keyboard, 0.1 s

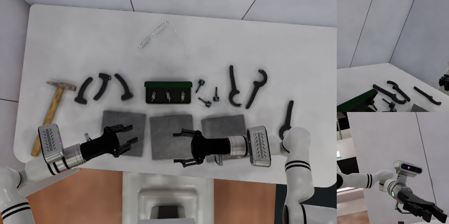R 24 657 -58, -100 -6 -2, -3 22 97, 62. L -105 687 -22, 91 23 35, 41 -37 -83, 34. Camera 868, 0 100 6, 100 0 0

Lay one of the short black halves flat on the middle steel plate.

L> a2 f5 w6 k3 q3 j2 x1
